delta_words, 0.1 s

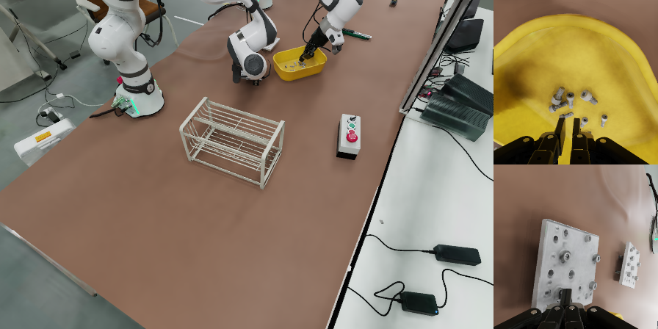R 40 813 1117, 5 64 77, 5 -77 64, 0. L 262 818 1230, -46 87 16, -22 6 -97, 13. Camera 869, -1 81 59, 100 1 0

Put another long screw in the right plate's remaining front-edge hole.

R open 1 L right 28 down 10 near 5 tipnear 2 tipleft 1 open 1
